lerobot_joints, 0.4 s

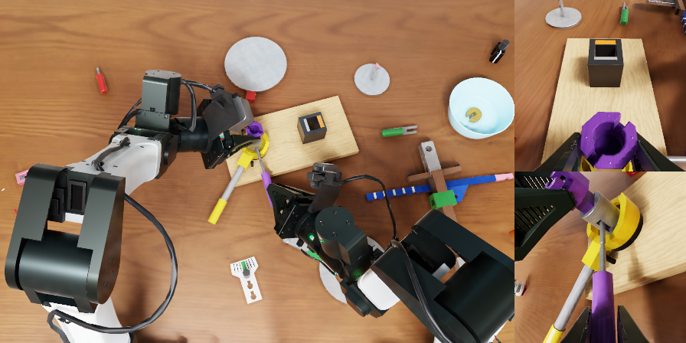R joints 43 110 19 69 1 50, 297 7 54, 71 59 -37, 20 -68 -70, 14. L joints -10 111 57 3 53 42, 392 51 86, 25 -84 -48, -96 -29 1, 29. Camera 35 35 898, 33 1 -94, 1 -100 0
{"right_j1.pos": 43.2, "right_j2.pos": 109.7, "right_j3.pos": 19.1, "right_j4.pos": 69.0, "right_j5.pos": 1.5, "right_j6.pos": 49.5, "right_grip.pos": 15, "left_j1.pos": -10.3, "left_j2.pos": 111.4, "left_j3.pos": 57.0, "left_j4.pos": 3.0, "left_j5.pos": 52.5, "left_j6.pos": 41.9, "left_grip.pos": 31}

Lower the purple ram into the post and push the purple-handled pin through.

{"right_j1.pos": 42.8, "right_j2.pos": 110.5, "right_j3.pos": 20.0, "right_j4.pos": 68.6, "right_j5.pos": 1.2, "right_j6.pos": 49.2, "right_grip.pos": 0, "left_j1.pos": -10.3, "left_j2.pos": 111.3, "left_j3.pos": 57.0, "left_j4.pos": 3.0, "left_j5.pos": 52.6, "left_j6.pos": 41.9, "left_grip.pos": 0}
